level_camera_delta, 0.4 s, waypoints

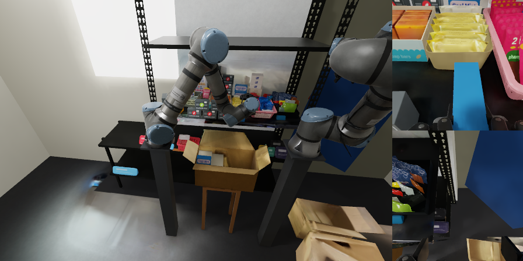R 822 334 976, 3 89 46, 99 2 -11, 88. L 315 586 1070, 10 61 78, 99 0 -13, 34. Camera 629, 0 56 83, 100 0 0

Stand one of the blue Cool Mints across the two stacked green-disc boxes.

R500500500 L439379481501553500466
